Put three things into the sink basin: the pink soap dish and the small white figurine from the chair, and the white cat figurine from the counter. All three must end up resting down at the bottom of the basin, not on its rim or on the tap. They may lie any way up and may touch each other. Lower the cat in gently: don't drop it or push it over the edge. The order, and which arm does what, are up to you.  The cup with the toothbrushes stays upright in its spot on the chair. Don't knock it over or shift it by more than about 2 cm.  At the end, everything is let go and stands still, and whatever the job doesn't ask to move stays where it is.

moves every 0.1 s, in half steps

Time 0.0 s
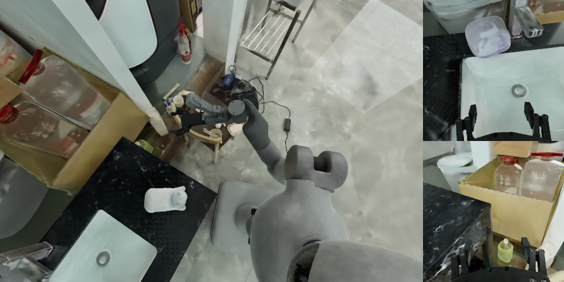C572 R462661323404527497497500600071e577689283 L395659146432556548558500582071e510654112

R508512506497502497500 L505500511495504495500
R515526511495504495500 L507502521490510492500
R525546519492506492500 L512500534485516487500
R532558523489508488500 L516500542480518484500
R534562525489510486500 L517496547478522485500
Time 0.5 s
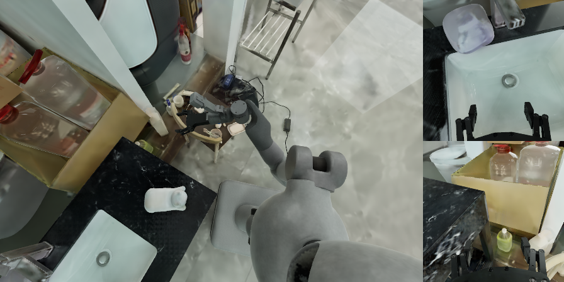C572 R467670327406533500502505600071e580689281 L398661155445568548568503573071e505647111

R536562522489510486500 L519496547478522485500
R536562524489510486500e535494492 L521496548478522487500
R536562524491510486500e536494494 L524496552479524490500e473442500
R536564524492512485500 L529498553480526492500e478444501
R536562524491512486500 L529498547478526495500
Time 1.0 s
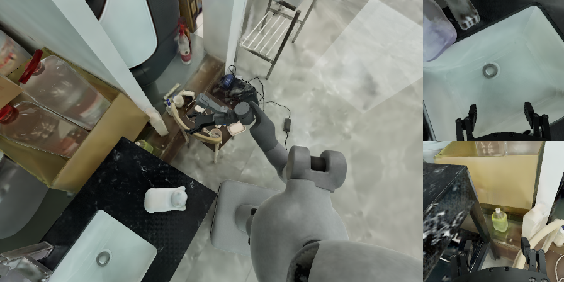C572 R475684332410544505512513598071e587688278 L405661167463582544582506556071e498634112

R538564524491512486484 L531498554481526496500
R538562524492512485484 L534498558483526496500
R538564522491512486465e526492498 L535500555485526497500e485462508
R536562524491512486473e527492502 L535500553487526499500e489462505
R540564524492512483474 L536504547490524500500
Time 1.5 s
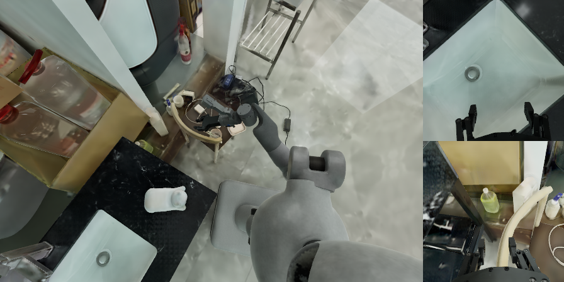C572 R484700338417555510524519595032e592687276 L414662181475588540593510535071e493627115

R538560522492510485487 L539504553492522500500
R538562524492512485493 L541506554494522499500
R540562524492512485500 L541506552496522499500e495478503
R538560522491512486500 L542508550498522500500e496476501
R540562524491512486500 L539506544496520501500
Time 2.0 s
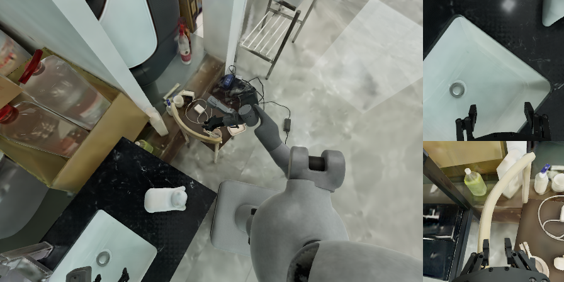C572 R493714344426566514536521591022e594686275 L424663194484590541598510516071e492623117

R538560522492512485500e513496505 L543506545498520500500
R540562522492512485500e513494505 L546504549498522500500
R539562520492512485500 L548506548498522500500e495480505
R539562520493512487500 L548508546497520503500e495474505
R537560520493512487500 L544506541495518505500
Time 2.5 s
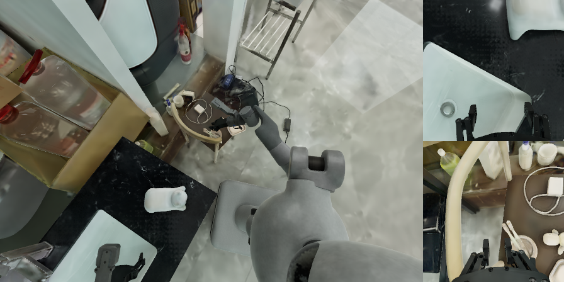C572 R503730349436575516548522585022e595686275 L436665206490591541599512499071e490620119

R538558522493512487500 L547506544497520503500
R536556522493514487500 L548506546499516504500
R536558522493514487500 L546506547499514506500e494484508
R535558519493514487500e498500511 L548508548501510506500e494484508
R536558521493514487500e496500511 L543508545500508508500
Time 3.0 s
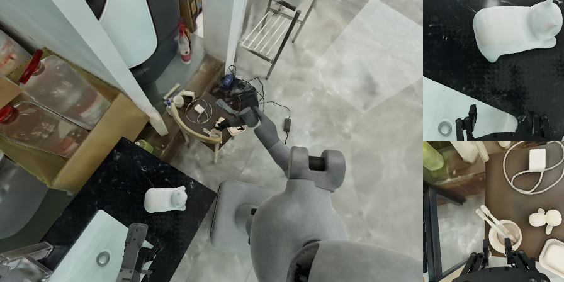C572 R512744354447583519560521577022e593686276 L447666217490590542598517488071e488619121

R539560518494514485500 L546510547502504508500
R537558518494516485500 L548512548502500510500
R533556517493516487500 L550512546503498512500
R533558519493516487500 L554512547503498512500
R535560517492518485500 L555512545499496515500
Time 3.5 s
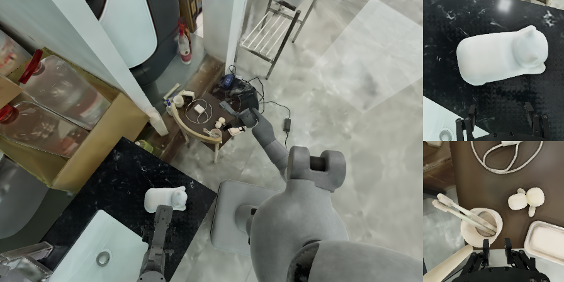C572 R522759359461590520572516567022e588687277 L458669229480588543596527490071e485623126

R534558515492518485500 L555512545498494517500e484424526
R530558514492520485500e469506509 L545508537490492527500e478396546
R532560513494522483500 L550510540487494532500e472396574
R527556510494520483500 L550510538483494535500e471410595
R518548506495516487500 L545508535483494533500e475416604
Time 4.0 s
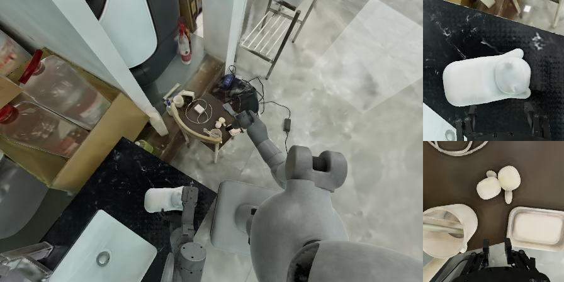C572 R531774362479595521585507553022e580689279 L468670239464585538591542494071e481607136

R512538506496514491500 L540508530484496530500e484414606
R505520505497508495500 L524504517488498521500e497426577
R505516503497506497500 L517500510491502514500
R510518506499506494500 L511500512494500512500
R509518504499508494500 L514502515494500512500e515440556
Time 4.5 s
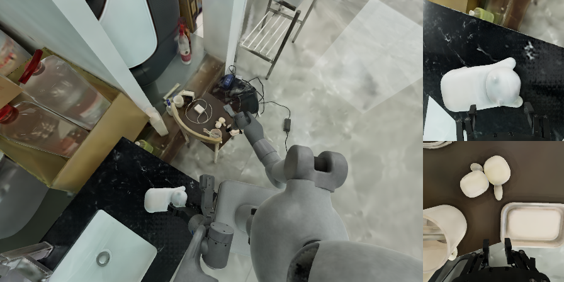C572 R534780362486597519589503546022e574689281 L474672244451581531584554492071e480593153

R503514505499506496500 L511502512496500509500e520438551
R503512505499504496500e494498512 L504496507496500511500
R505512505499504496500 L506498507496498507500
R505510505499504496500 L508500508496500507500
R503512503499506496500 L506500509497500507500e519468537
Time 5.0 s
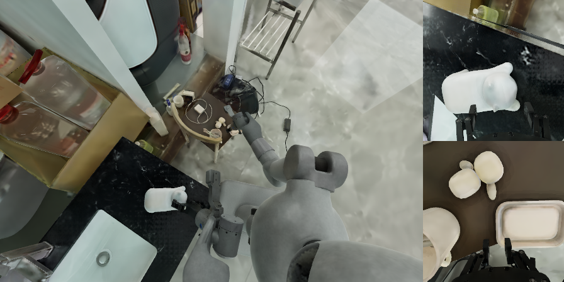C572 R535784363491598519591501543022e572689282 L476672246445579528580559491071e483584163

R501506504 L505502505e518470527
hold
hold
hold
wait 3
R499512504 L493508504
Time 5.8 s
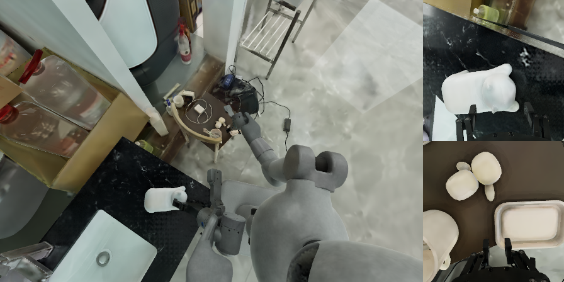C572 R535785363491598519591500541022e571689283 L476672246444578528579560490071e485581166

R499524506 L485518506
R500536508 L481532508
R498542509 L478538509
R497538505 L481534508
R495530505 L485528508
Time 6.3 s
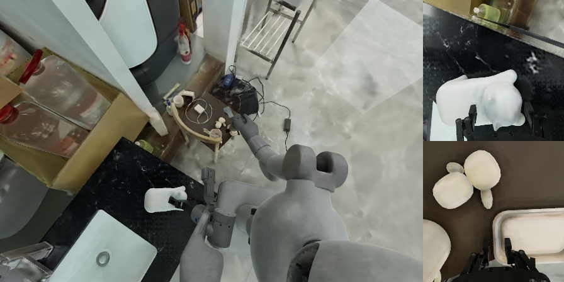C572 R536793365492598519591500541022e568688288 L471678249444578528579560491071e482586168

R495522503 L491520506
R497514503 L493514504
R498508500498502500477 L497508503500500500460
R500506498498502500478 L500506500500500500460
R500504498500500500488 L500502500500500502460
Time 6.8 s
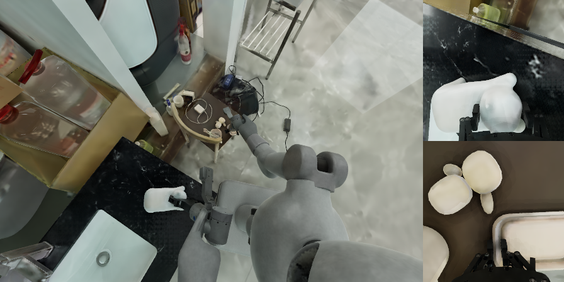C572 R535796366492598519591500541011e566687291 L470681249444578528579560491061e481588169

R500506498500500500490 L500502500500500500460
R501506498500500500490 L502502500500502500460
R501504496498500500490
R503498493 L502496500
R503490493 L502488500
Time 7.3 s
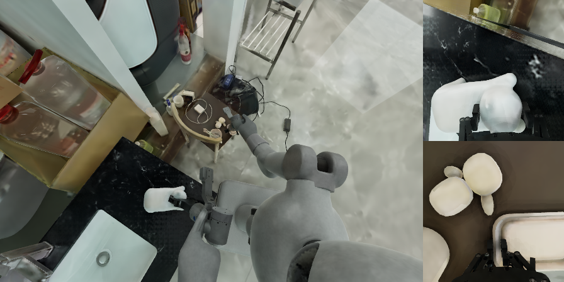C572 R535796366491598519591500541011e566687291 L470680249444578528579560490061e482587168

R503468495 L502466500
R502448500 L499444502
R502438501 L493428506e529448483
R505436503 L493428506e533444484
R505460503 L491450504
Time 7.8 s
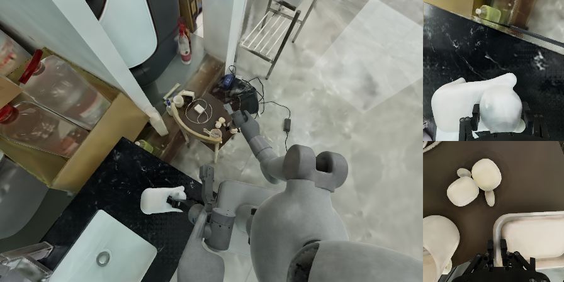C572 R534783366491598519591501541010e569689285 L471669249445579528580559490061e486579165

R503486503 L493476504
R503500497 L497492503
L497492503
L497492503
L497492503
L497494503
L497496503
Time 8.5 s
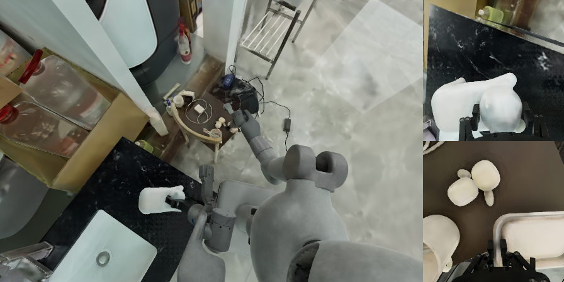C572 R535782366491598519591500541010e570689285 L470667249445578528579560490061e487578164

hold
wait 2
R493494504498492500491 L492498494500496500490
R485490506497484503491 L487500487502494500490
R475482508495472503491 L478502476502492500490
R470480505493464504491 L476504469503490497490e509488475
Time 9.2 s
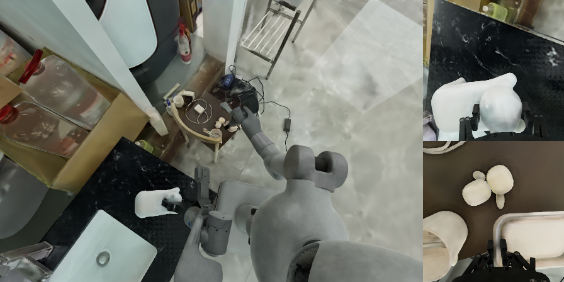C572 R530779366486598514585505553010e574687291 L467667246443578527580560495061e487578162

R469474509493462504491 L473506465503490497490e511486475
R473474508492462502491 L472502466502490500490
R471472507492462502491 L472504467501490498490
R470470505492462502491 L472506467501490498490
R469464501494462499491 L472508467501488498490
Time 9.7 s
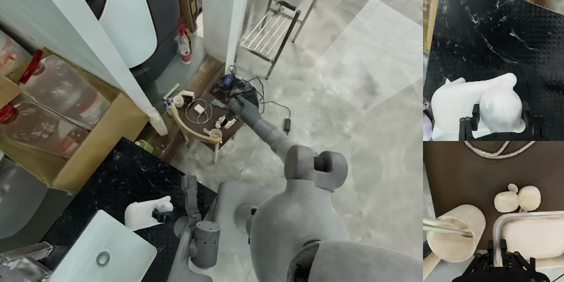C572 R521771367480598500562513577010e580679307 L459667238442578524580559503061e488577155

R469460499493462497491 L474510467501488498490
R464456496495462497491 L472510469503488497490
R463450498496462499491 L470508470503488497490
R459446493496462499491 L470508470501488498490e504500483
R461442493497462497491 L470510470501488498490e505498485
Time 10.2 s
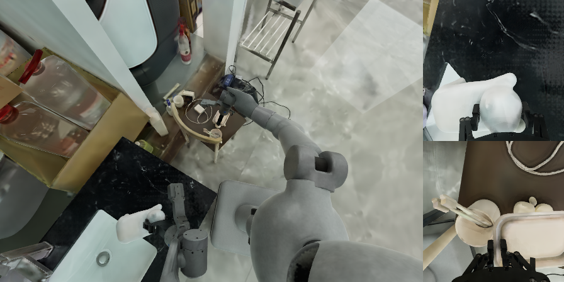C572 R513760365483598488534517593010e579669321 L452669231441578519580558513061e488578150

R460440487500464498491 L470506468502488500490
R460438487500466498491 L470506468502488500490
R463440482498466499491 L470506470502488500490
R463440482500468498491 L469506470504488499490
R464440478500470498491 L470508468504488499490
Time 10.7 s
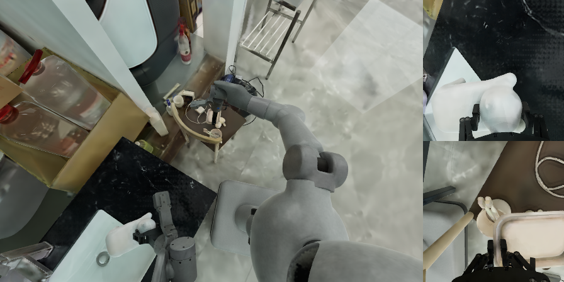C572 R504745359490598482506519598010e575659330 L444669223439577515578558522061e489579145

R463440474500472498491 L472510467501486498490
R465440473502474500491e487450532 L472510469501486498490
R467440471500474502491e489446531 L470510470502488500490
R473442473502474500491 L472512467502488500490
R470444466502476501491 L472514469502488500490
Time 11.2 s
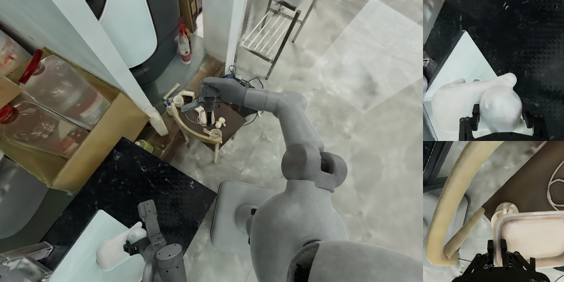C572 R497731351495598480484519597010e572648336 L437671216437577510576557531061e489581141

R467444464503478503491 L472514469501486498490
R469444464501478504491e490460517 L472514469500486498490
R469444462501478506491e490456517 L472516469500488498490
R470444466504478507491 L474520469501488498490e490528484
R470446460502478510491 L474522469501486498490e488530484
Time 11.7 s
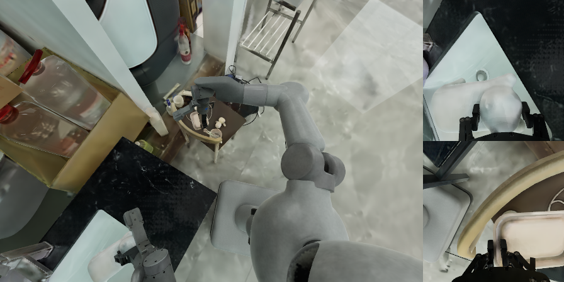C572 R489718341495598480465517592010e570641339 L429673208437577503572557540061e488585139

R470448458502480510491 L475522473500486498490
R472448457502480510491 L476522475500488498490
R471448455501480512491e496466509 L475524473500488498490
R473450455501480514491e500464510 L475528473500488498490
R474452459503482514491 L475528473499488496490e489528496
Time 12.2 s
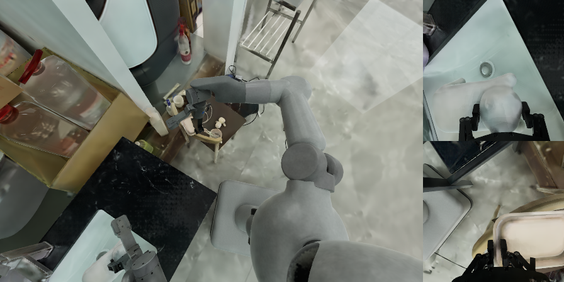C572 R483706330489597480449512585010e570635341 L422678202437578496567557547061e486589139

R474452451501482514491 L478530474497488497490e487530497
R474454449501482514491 L478528474500488498490
R474454449500482516491 L481530478499488496490
R473456447500482516491e497480505 L480532476497488497490
R477458446499482515491e495480505 L480532476498488499490
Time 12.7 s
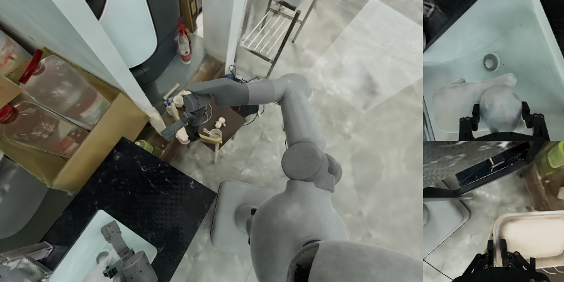C572 R477696316480595477435505576010e569633341 L416684195439579488563557554061e483594140

R476458448499482515491 L480532476498488499490
R475460444498482517491 L480534476497488497490e487530505
R476462440497482515491 L481534478497488497490e487534505
R478464439499482513491 L481534478497488497490
R477464438499482513491 L481534480497488497490
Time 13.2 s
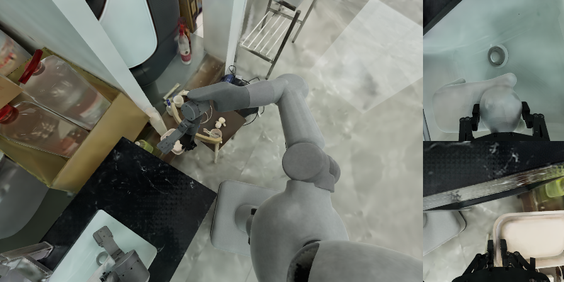C572 R472687301473592472424498565010e566633341 L410691189442579480557557559061e480600142

R477468436499482513491e475496500 L483534479498488499490
R477470436498482511491e471496499 L482536477498488499490
R477470438502480510491 L482536475497488497490
R477472436502480508491 L482536477495488497490
R478476433503480505491 L484534477495488497490
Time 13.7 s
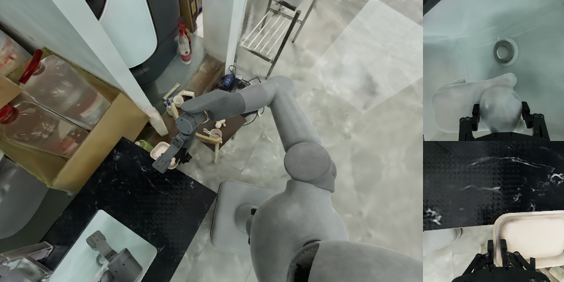C572 R466681285471590468415491552010e557634340 L405698184445579472551558563061e478605146

R476480434505480503491 L484534477496488499490e491536512
R478482431506482501491 L482536477496488499490e491538512
R476482434508484500491e428472484 L483538479497488497490
R476484434512484497491e423458479 L485536481498488499490
R473484438516486496491 L485536481498488499490
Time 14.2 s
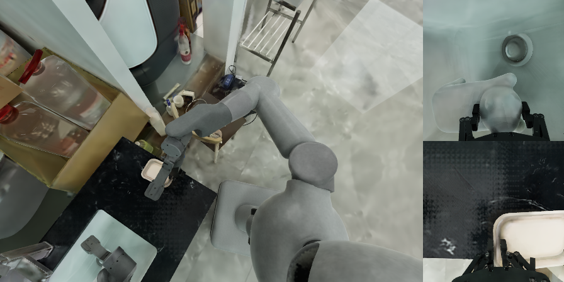C572 R462678268477593471408490538010e540630335 L399705178449578464544560567061e476613150

R476486434515486494491 L490542484496490499490
R476488434515486494491 L493544487498492499490
R485490460508492498491 L499532494
R486498466508494498491e464458478 L501528498
R486508466509494496491e458454471 L502530500
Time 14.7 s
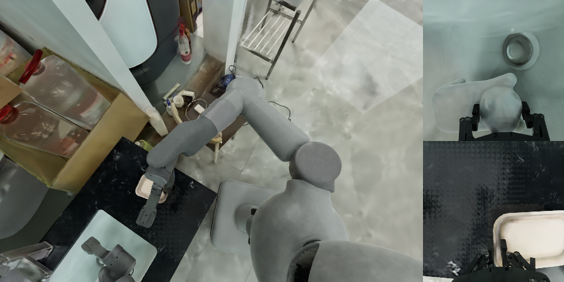C572 R458677255484596477405491528010e525624327 L398712176451577461541561568061e475618153

R483506469512492497491 L504532501
R488514484506496499491 L504524499
R495520495 L502518501
R496524501e500490502 L502516501
R498520500e500484502 L502514501
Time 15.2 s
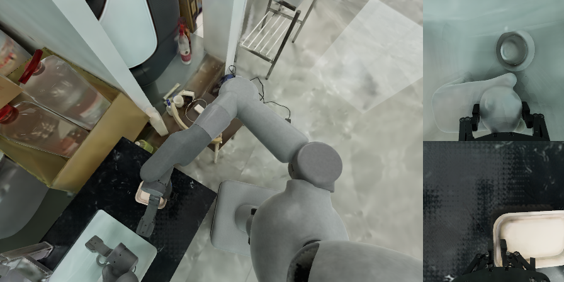C572 R457682251486597480404492525010e521620323 L398716176451578460541561568061e475621155

R496512507 L504512499
R495508505 L504510499
R499510502 L502510501e501514498
R498514500e500488500 L502510501e501514498
R498514500e500486500 L504512499
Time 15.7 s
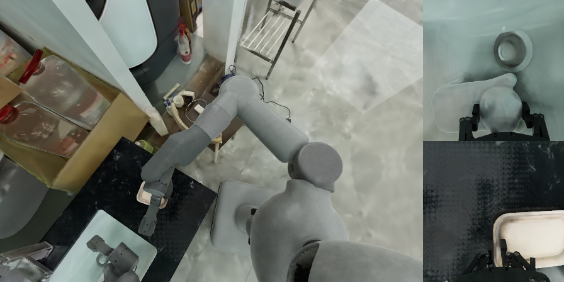C572 R457685251486597480404491526010e521619323 L398718176451578461541561568061e475622155

R495504505502500501517 L503508497500500498514
R497500503500500502517 L502506500500500498510
R497500503500500502514 L502506501500500498509
L505508503
L507508504
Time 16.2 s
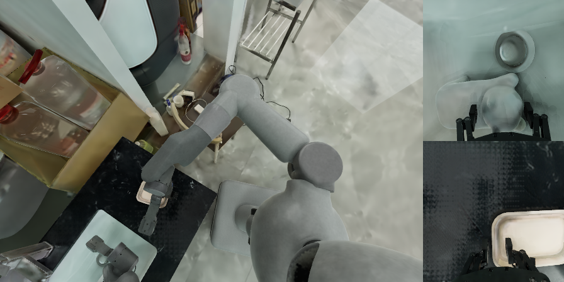C572 R457685252485597481404490526025e521618323 L397718176451577460541561567069e475623155

L507506503
L504506501
L504504501
hold
hold
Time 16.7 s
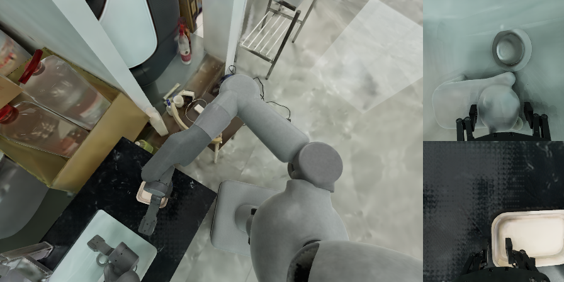C572 R457685252485597481404490525025e521618323 L398719176451578460542561568069e475623155

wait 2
R500486502 L503494503
R502474501 L506486507
R502452508498502500500 L509474514
R503438514496506499500 L512468518
R505456538486516501500 L510464518
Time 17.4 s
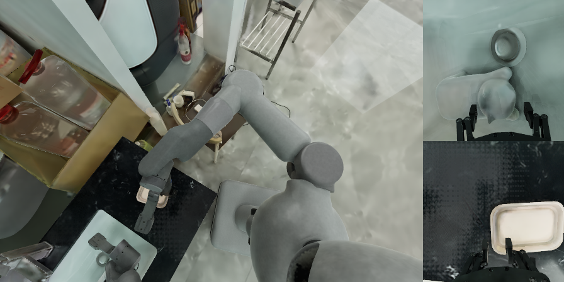C572 R457676254485596478405492529025e524615326 L401714178452578460542561567069e475620154

R509484557478522503500e572512555 L510464516
R514508571476528502500e583524557 L505460511
R514512571478528501500 L502458508
R516514568479526499500 L500458510504508499500
R516516568481526498500 L504464518507514494500
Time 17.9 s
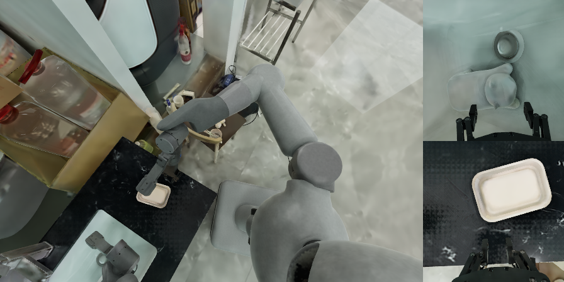C572 R460677271477590464414498551025e543620337 L403706181452579463546559566069e475615151

R516518568483528496500 L506470519508514492500
R516520568482528494500 L506474519508516492500
R515522566484528493500 L507476521509516494500
R514524569484530493500 L509476521509516494500
R515528566484530491507 L509476522510516491500e508462490
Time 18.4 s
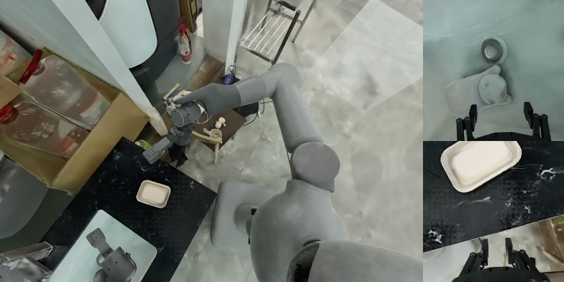C572 R464682287471586457429512570026e558623342 L406701187454586476560550563069e477609146

R516530568486530491507 L509474522510516491500e508458492
R515534566486528491516 L507470521507516494500
R515534566486528491513 L513474522509516494500
R517538564485528489518 L514474524509516494500
R517540564487526489511 L514470525509516494500e511464493
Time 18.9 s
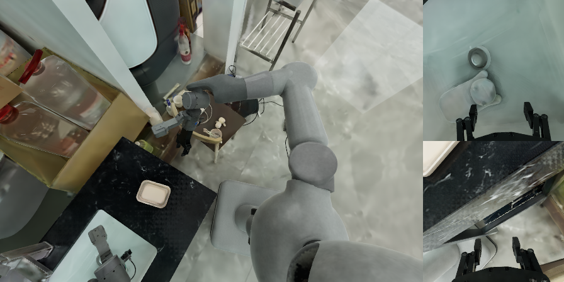C572 R468690303467582453449527582048e568623343 L410696193458590490572540557069e479602143

R517540564487526489510 L517472527509516494488e510462500
R516540562488528491505 L514470524507516494488
R518542561490528490500 L516472525507514494469
R520542561490528490500 L516472523507512496476
R518542561490528492500 L517474527507512496472
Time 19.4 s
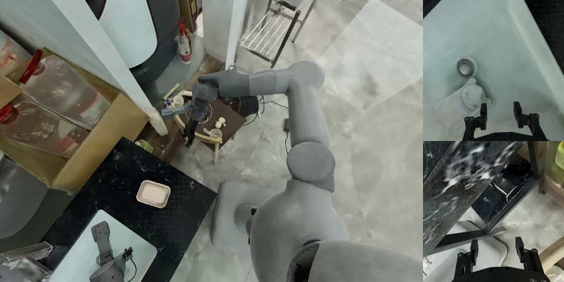C572 R472700318462579453472539588055e573623343 L415690199463593500581532549037e482596142

R516544562492528492500 L517474527507512496484
R516546560492530492500 L517474527507514496488
R515546558490530492500 L517472527507512496495e509474502
R520548559490530492500 L517474529505512497500e510474506
R519548557492532492500 L517476527505512497500
